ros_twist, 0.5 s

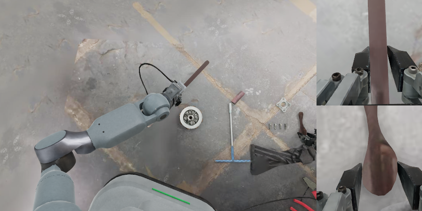R 491 -518 14, 35 12 -93, 32 -95 0, 40. L 464 115 82, 41 -18 -89, -39 -92 0, 20. Camera 281 99 1143, 9 8 -99, 35 -94 -5

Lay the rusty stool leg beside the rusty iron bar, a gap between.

right_twist: {linear: {x: 0.000, y: 0.000, z: 0.000}, angular: {x: 0.00, y: 0.00, z: 0.00}}
right_gripper: {position: 0.000}
left_twist: {linear: {x: 0.060, y: -0.096, z: -0.051}, angular: {x: 0.00, y: -0.01, z: -0.21}}
left_gripper: {position: 0.000}
